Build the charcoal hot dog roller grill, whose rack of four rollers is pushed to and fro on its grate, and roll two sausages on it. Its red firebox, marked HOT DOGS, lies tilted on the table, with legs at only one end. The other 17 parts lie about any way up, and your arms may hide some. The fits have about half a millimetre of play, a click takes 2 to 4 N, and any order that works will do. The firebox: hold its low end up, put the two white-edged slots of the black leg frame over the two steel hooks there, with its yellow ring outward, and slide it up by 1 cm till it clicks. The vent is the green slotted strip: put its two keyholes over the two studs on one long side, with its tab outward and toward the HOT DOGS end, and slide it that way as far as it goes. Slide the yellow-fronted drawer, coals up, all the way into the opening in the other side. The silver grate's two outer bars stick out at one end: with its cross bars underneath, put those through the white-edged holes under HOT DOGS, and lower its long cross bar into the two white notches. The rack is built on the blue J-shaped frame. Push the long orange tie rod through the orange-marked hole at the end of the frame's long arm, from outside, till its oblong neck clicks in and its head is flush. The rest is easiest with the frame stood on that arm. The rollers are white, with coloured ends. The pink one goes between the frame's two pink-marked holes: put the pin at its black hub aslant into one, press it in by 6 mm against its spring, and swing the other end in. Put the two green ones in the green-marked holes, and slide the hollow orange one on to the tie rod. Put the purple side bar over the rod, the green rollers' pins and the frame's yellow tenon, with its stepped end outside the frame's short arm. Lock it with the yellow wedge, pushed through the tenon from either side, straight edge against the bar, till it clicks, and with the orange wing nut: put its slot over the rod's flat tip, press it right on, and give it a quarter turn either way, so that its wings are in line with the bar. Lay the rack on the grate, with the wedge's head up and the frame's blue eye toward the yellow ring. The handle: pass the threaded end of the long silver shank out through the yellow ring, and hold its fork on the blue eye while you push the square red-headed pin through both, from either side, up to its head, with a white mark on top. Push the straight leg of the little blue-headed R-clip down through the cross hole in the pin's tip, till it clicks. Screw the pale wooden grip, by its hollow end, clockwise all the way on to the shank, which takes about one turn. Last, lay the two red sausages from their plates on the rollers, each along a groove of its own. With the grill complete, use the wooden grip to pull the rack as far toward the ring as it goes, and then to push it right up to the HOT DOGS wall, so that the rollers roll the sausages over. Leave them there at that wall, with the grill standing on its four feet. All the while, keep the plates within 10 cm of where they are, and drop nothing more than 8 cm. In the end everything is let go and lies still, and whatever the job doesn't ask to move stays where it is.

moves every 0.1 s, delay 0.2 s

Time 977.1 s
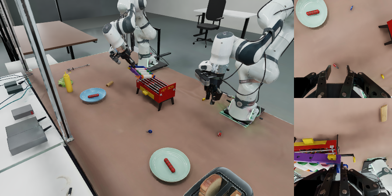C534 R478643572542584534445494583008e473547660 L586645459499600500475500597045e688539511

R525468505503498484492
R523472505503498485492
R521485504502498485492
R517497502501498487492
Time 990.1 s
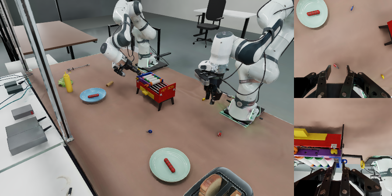C534 R486656574561568540441504581019e465557652 L586645458500600500475500597045e687539510

R512454479499499503509
R525466473499498504500
R533478469498498504500
R534490467498497504500
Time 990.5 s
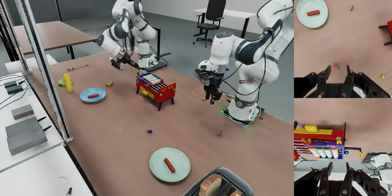C534 R485643569560569540441504581040e465557651 L586645458500600500475500597045e687539510

R536498466499497504500
R535502465499498503500
R537503464499498503500
R526502473
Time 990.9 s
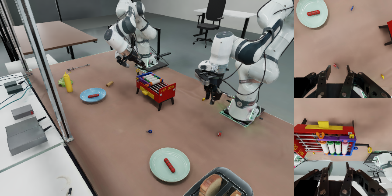C534 R496638560555573541439502579040e470559647 L586645458500600500475500597045e687539510

R527501475499499502500
R530499475498499502500
R536498473498499503500
R529498479498499502500
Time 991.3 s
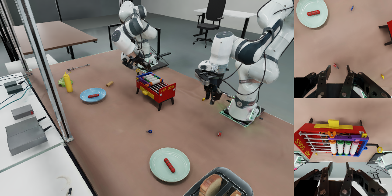C534 R505639553552575541438500579040e473565641 L586645458500600500475500597045e687539510

R533499479498498502500
R535499479498498502500
R540499477498499503500
R532499481
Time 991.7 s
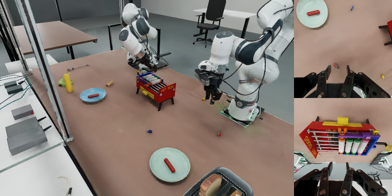C534 R514638547550577540438499578040e478569636 L586645458500600500475500597045e687539510

R536500483
R538500483498499502500
R543500482498499502500
R534499486498499501500
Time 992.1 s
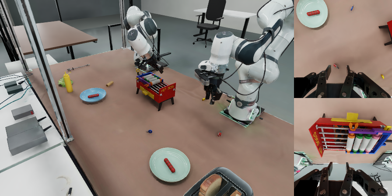C534 R525639543547579540437498578040e483574632 L586645458500600500475500597045e687539510

R538499487497499501500
R539500487497499501500
R545499487497499502500
R536499489497499501500
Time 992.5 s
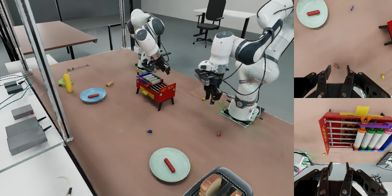C534 R535639540545580540437497578040e489580629 L586645458500600500475500597045e687539510

R540500491497499501500
R542500492497500501500
R546500493497500502500
R537499494497500501500
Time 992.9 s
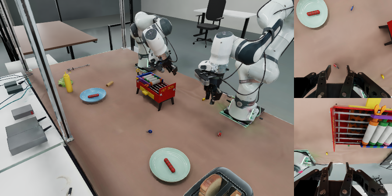C534 R546639538543582539437497578040e496584627 L586645458500600500475500597045e687539510

R540499495497499501500
R542500497497500501500e527520497
R547500497496500501500e530521498
R538500497496500500500
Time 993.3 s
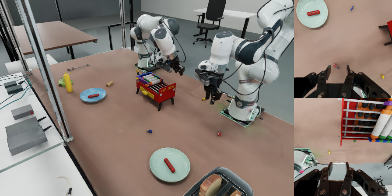C534 R557640537541583538437496578040e502589626 L586645458500600500475500597045e687539510

R540500500496499501500
R544498501496500500500e522507503
R550498501496501500500
R541497500496501499500
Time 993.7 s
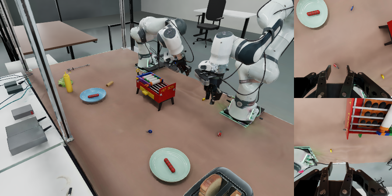C534 R568641538539584537437495578040e509593626 L586645458500600500475500597045e687539510

R544498502496501498500
R546498504496501498500
R551498507496501498500
R540498508498501498500
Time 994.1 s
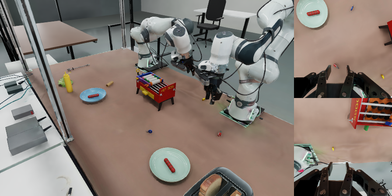C534 R579641540537586534438496578040e515594627 L586645458500600500475500597045e687539510

R539502512
R538505512499500499500
R534506510
R532516508e504491504
